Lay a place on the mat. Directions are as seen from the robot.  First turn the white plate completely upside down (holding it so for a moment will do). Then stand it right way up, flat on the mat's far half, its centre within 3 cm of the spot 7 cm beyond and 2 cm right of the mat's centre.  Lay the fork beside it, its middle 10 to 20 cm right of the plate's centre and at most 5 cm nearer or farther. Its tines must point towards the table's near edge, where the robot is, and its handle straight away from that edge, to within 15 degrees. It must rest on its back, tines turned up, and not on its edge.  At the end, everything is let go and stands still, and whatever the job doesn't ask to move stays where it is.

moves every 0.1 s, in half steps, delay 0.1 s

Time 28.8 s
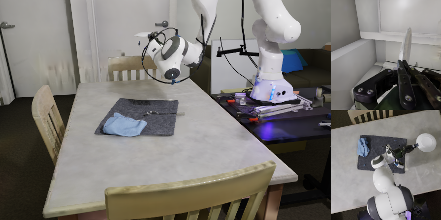C523 R480544606470465589490594533004e574474555

R488492482502492504497
R494496488
R498498496
hold
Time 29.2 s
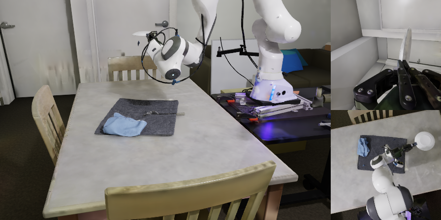C523 R478542604467464587487593534004e575474555

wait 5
R498506496488502494497
R496508490476502490497
R490518482454506483497
R488522474434510475497
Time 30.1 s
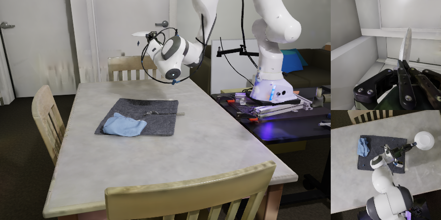C523 R477543603466467588488594531004e576473555

R484524466416514469497
R481524460404516467497
R479528456398516467497
R475534452396514469497
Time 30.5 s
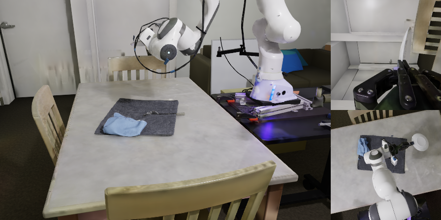C523 R475548599471505596501600495004e582467559

R473540448396512471497
R469546442396510475497
R467550436394510477497
R463552433394510481497
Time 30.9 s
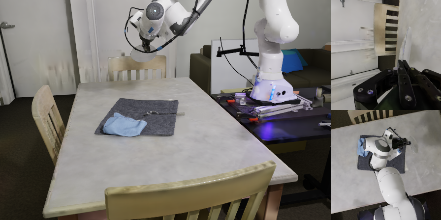C523 R473555594484554582512584447004e587463565

R459552431394510485497
R455552429396510487497
R449558427396512491497
R443564427396512495497
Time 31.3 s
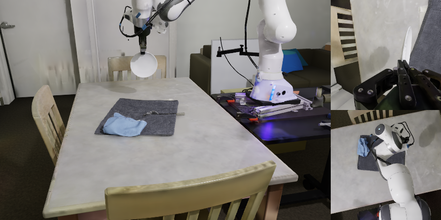C523 R472564586497589545512545412004e585463571

R437572425396514499497
R435574427396514501497
R433580429396516505497
R431582431396518509497
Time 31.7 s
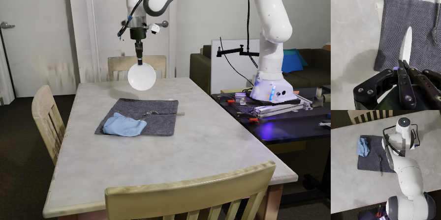C523 R469577577505600496504496400004e578469579

R429592433398520511497
R427600437400522513497
R425614441404524515497
R423626445408526517497
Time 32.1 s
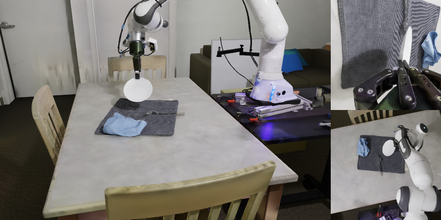C523 R466594568503586448496449414004e569480592

R427622457426524517497
R430616467440522517497
R434586479460518515497
R436560487472516514497
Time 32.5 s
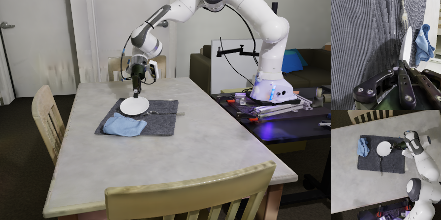C523 R464616561497563422491422438004e560499604

R440530495484514512497
R448514501492510510496
R458506505496510508496
R464500506498508508496
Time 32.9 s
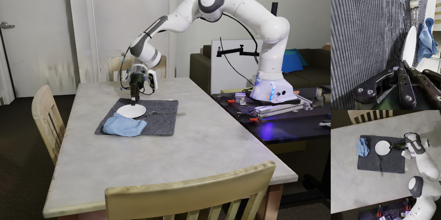C523 R460623559493556417491417445005e557509608

R466498506498508508496
R468498508498508506496
R470498508498508506496
R470498508498508506496
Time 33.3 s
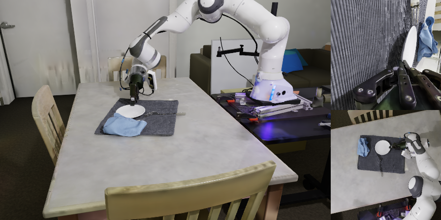C523 R459623559493555417492417445005e557511608

R474498506498508506496
R480498504500506504496
R488498502
R494498500
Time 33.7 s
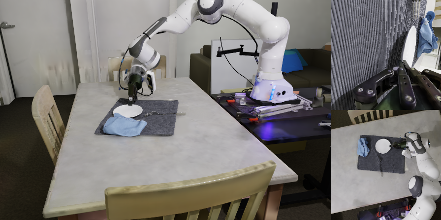C523 R456623560489554417492416446005e557512608

hold
hold
hold
hold
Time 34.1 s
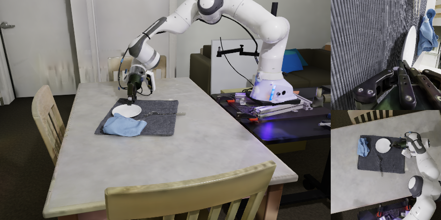C523 R455623560488555417492416446005e557512608

hold
R504500500500500500519
R504500500500500500519
R504500500500500500517
R504498498500500500509
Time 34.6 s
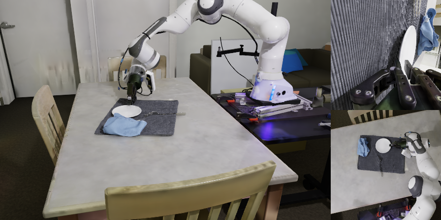C523 R455623560488555417492416446019e557512608

R504498500
R506498500
R506498500
R504498500
R504498500
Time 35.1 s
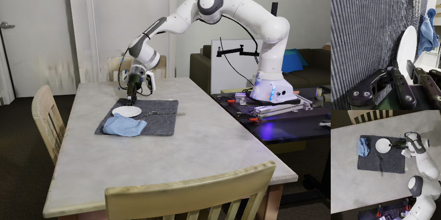C523 R455623560488555417492416446023e557512608

R502496502
R502496502
R502496502
R502496502
R502496502
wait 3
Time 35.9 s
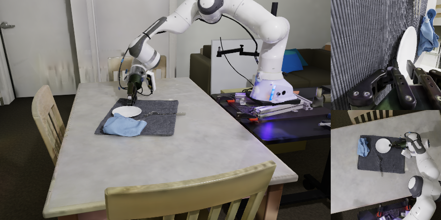C523 R456623560488555417492416446023e557511608

R502498512
R504500524
R508478534500498500500
R515460538502496498500
R538428509520490496500
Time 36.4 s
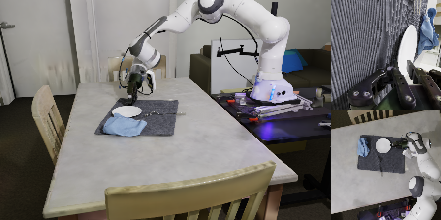C523 R455622564486555418492417445023e558509608

R564402481536484492500
R593406447556478489512
R611422430574478489512
R623448422586476491510
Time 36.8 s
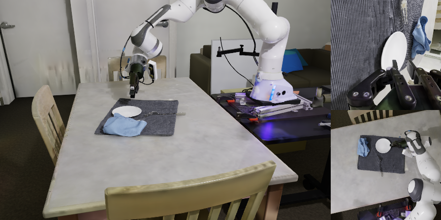C523 R461610561491565424495424435030e562496603

R629468424590476493500
R629484430592478497500
R623494438590480501500
R607508449580482505500
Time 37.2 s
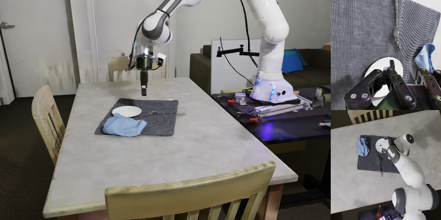C523 R477605546502590457504457410036e571475583

R591516455570484507500
R564524469554488507500
R542530481542490507500
R518526494528494506500
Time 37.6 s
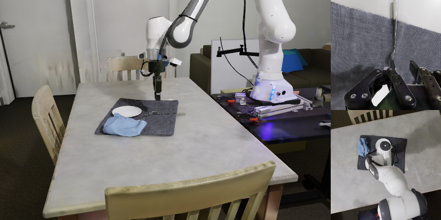C523 R492607538502599489513489401036e579468568

R504522500520496506500
R492512504514498504500
R486508504510498504500
R484504500508498504500
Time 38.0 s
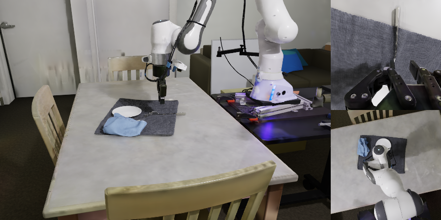C523 R496610537502600497515497401036e580468564

R484504498506498504500
R484504496506500504500
R484504496506500502500
R486504496
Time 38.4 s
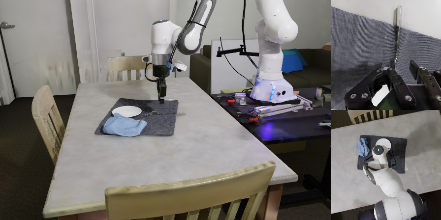C523 R496610538501600499515498401036e580468564

R486504496
R488504498
R490504498
R494504500
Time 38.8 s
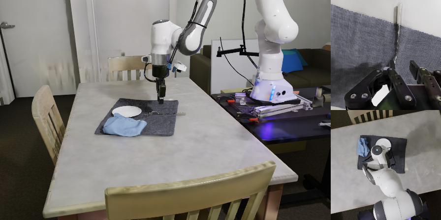C523 R494610537500600500515500401036e579468564

R498504500
hold
hold
R504496500
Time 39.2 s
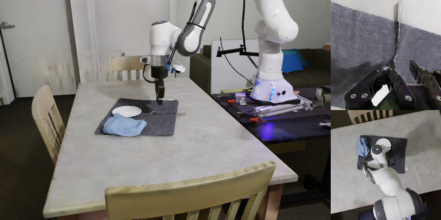C523 R493611537500600500515500401036e578469563

R504496500
R504496500
R504496500
R504496500
R504496500
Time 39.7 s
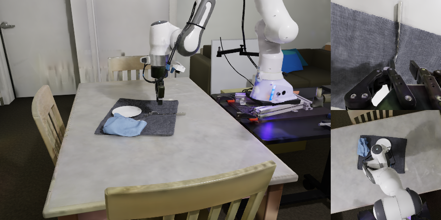C523 R493611537500600500515500401036e578469563

R502496500
R502496500
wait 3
R518512502
R532526506
R544554507
R546576507
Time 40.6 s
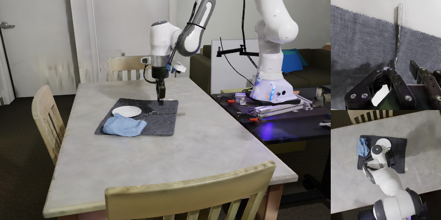C523 R496612538502600501515501401036e578469563

R530582504
R516582502498500506500
R502568500498500506500
R494554500498500506500
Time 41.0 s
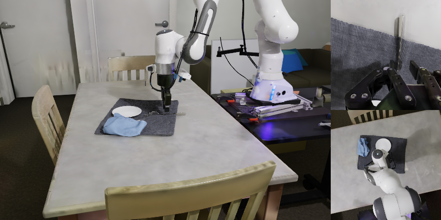C523 R501621538503600501516500401036e576471563

R492536500498500506500
R488524500500502506500
R486516500500502508500
R486512500500502508500
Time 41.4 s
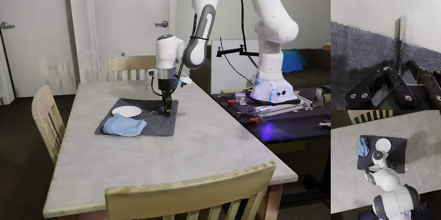C523 R502625538503600501516500401036e573473562

R486512500498500506465
R488514500498500506465
R490514502498500504468
R494512502500500504477
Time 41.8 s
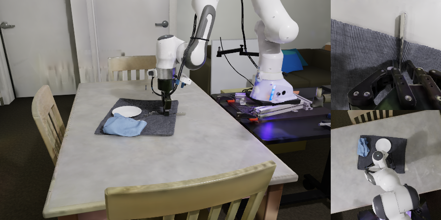C523 R501626538501600500516500401019e573474562

R498506500500500502486
R498502500500500500495
hold
hold
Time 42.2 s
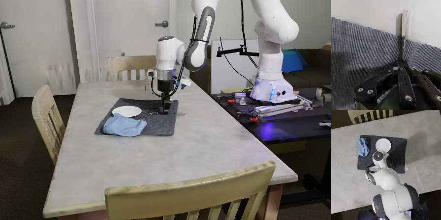C523 R500627538500600500516500401004e572474562

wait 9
R500480500500498500497
R498458502500494500497
R484428512496470500497
R474396524492446498497
R461386541490418496497
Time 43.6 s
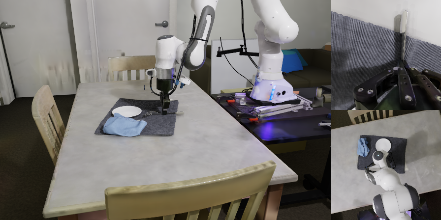C523 R498624538499600499522500402004e573474563

R453388553486402494497
R449410555484390490497
R449430549482384488497
R447448543482382484497
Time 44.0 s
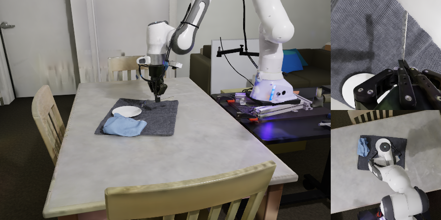C523 R490611547503600496564495423004e575471572

R441462537482380480497
R436474533484380478497
R430482535486380476497
R427490539490380474497
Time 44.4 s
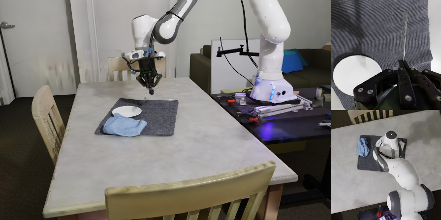C523 R483606554516599495594483472004e570476579

R423492541494380472497
R421496543498380470497
R419496543500382470497
R419500541506382470497
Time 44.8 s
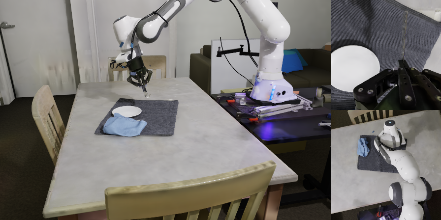C523 R474605563529595508591470529004e560488580

R419500539510382470497
R419502539518384470497
R419504543522384472497
R421506543528386476497
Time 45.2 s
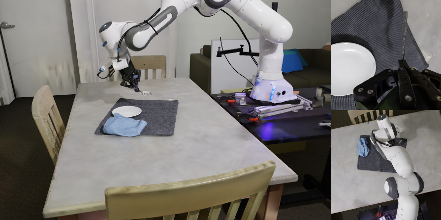C523 R464607570531589533555455570003e552503574

R423508545532386478497
R425510547536386484497
R423518545536384488497
R437534541532396492497
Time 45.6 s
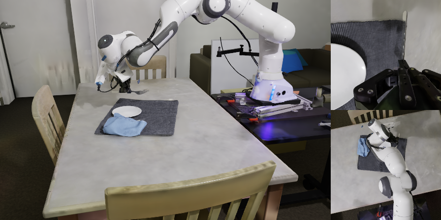C523 R452611577512579560508439579003e550511567

R455546537530408494497
R478548524520434494497
R494542514512456494497
R502528502506474496497
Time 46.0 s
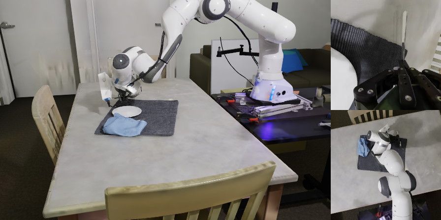C523 R444621583485569571477428565003e550511567

R500516494502484496497
R500506492500490498497
R500500490500492498497
R500500490498492498498e500494510
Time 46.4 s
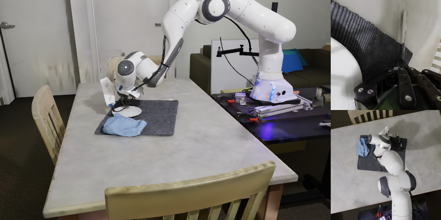C523 R444625584482567572473426562003e549512567

R500500490498494498498e500492510
R502500490498494498498
R504500492
R504500492
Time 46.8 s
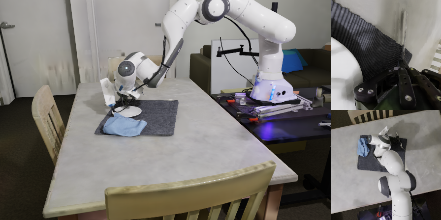C523 R443625584480567572472426561002e549512567

R506500494
R506498496
R506498498
R506498498
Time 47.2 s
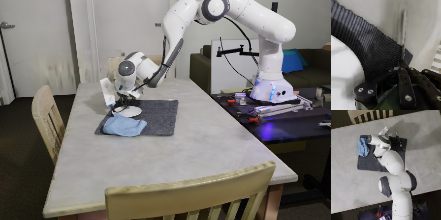C523 R443625583480567571471426561002e549512567

R506498498
R506498498
R504498500
hold
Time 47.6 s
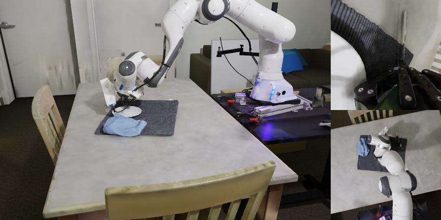C523 R444625583480567571470427561002e549512568

hold
hold
R498500502498500500514
R498500502498502500512
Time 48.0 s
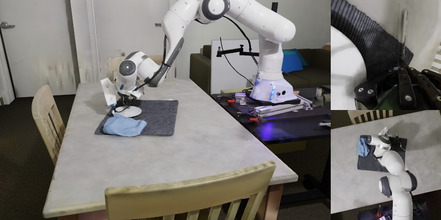C523 R444625583480568571470427561003e550511568

R498500502498502500510
R500500500
R504502490
R506500482
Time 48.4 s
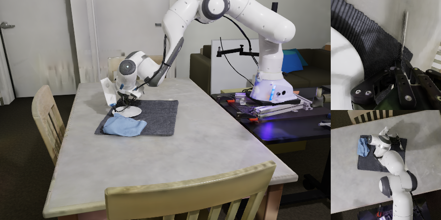C523 R444625584480568571469427561014e550511568

R510496470
R513490462
R517466458
R519440460
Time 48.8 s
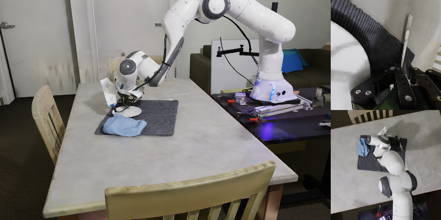C523 R444625580479569570468428562014e550510567

R520402470504506502540
R520370480504506502540
R518362492506506500540
R520366500504506498540
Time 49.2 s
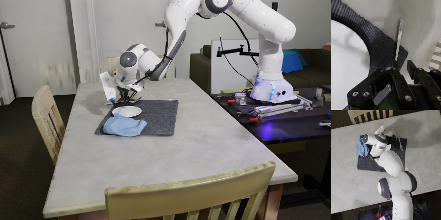C523 R445614575478569569469428562030e552504566

R520406506504506498540
R520446508504506498540
R520478510504506498537
R518492508504506496528
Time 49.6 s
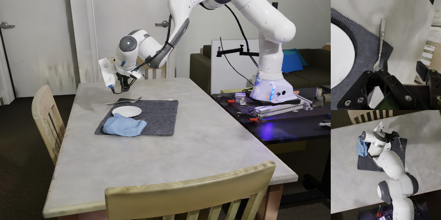C523 R445601574478569569470428562064e556495566

R514494506504506498520
R508490506502506498511
R506490502
R502490500
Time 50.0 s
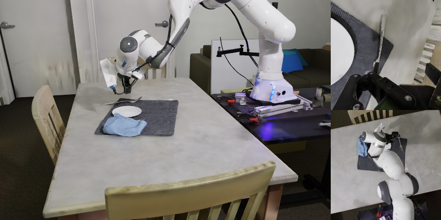C523 R447601575479568570469428562088e556495566

R500492500
R498496500
hold
R496502500
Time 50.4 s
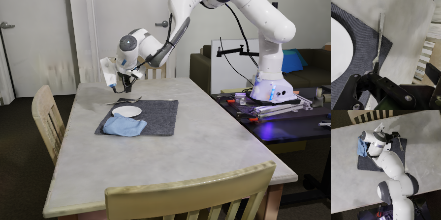C523 R448600575480568570470427562088e557494566

R496502500
R496502500
R496502500
R496502500
R496502500
R498504500
R498504500
R498504500
R498504500
R498504500
R498504500
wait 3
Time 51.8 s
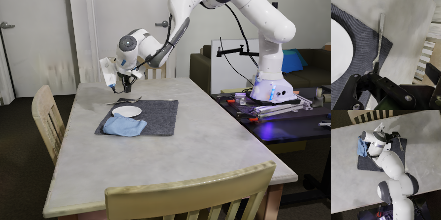C523 R447600575481568570470428562088e556495566

hold
hold
hold
hold
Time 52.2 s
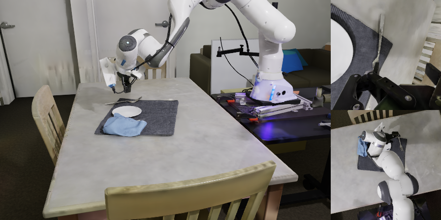C523 R447600575480568570470428562088e556495566

hold
hold
hold
hold
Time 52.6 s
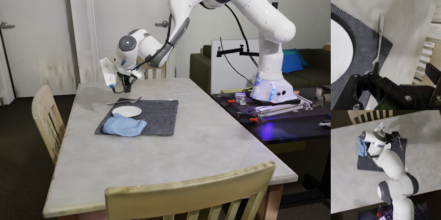C523 R447600575480568570470428562088e556495566

hold
hold
hold
hold
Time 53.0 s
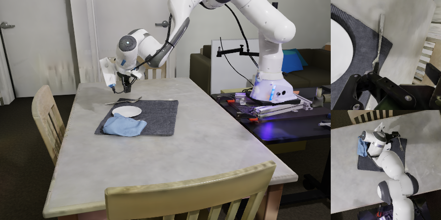C523 R447600575480568570470428562088e556495566

done
